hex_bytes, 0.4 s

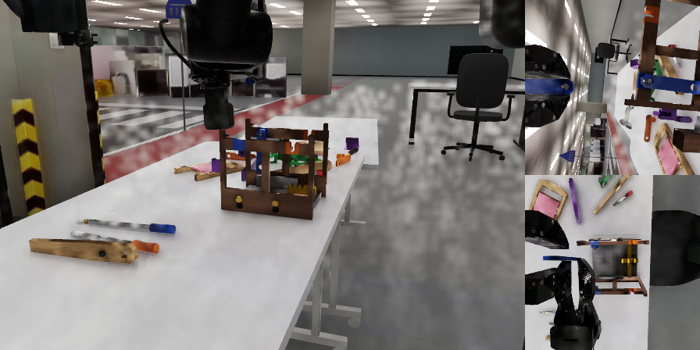R -16 -41 1005, 0 98 -21, -33 -19 -92, 26. L -29 43 979, 29 21 94, -96 9 28, 21. Camera 318, 0 27 96, 100 0 0

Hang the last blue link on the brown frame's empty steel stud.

800800800800800800BA28467867E886780F828FF4
